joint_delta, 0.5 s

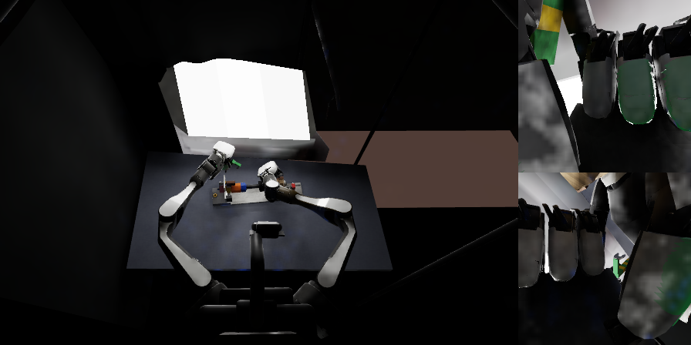R joints -14 -93 76 -69 -55 -5, 522 -56 94, 0 3 -100, -99 -10 0, 39, tips 29 106 71, 32 41 76, 19 75 5, 35 73 -7, 50 72 -24. L joints 17 -80 104 29 3 32, 634 171 106, 5 -52 -85, 98 -15 15, 17, tips 39 -99 65, 37 -56 67, 19 -76 8, 34 -74 -5, 46 -74 -24. Camera -182 24 1294, 54 -1 -84, 0 -100 1

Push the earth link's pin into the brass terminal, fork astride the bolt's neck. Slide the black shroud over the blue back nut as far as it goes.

R506446529502476503497t500500500i500500500r500500500 L543693353385387416483l500500500
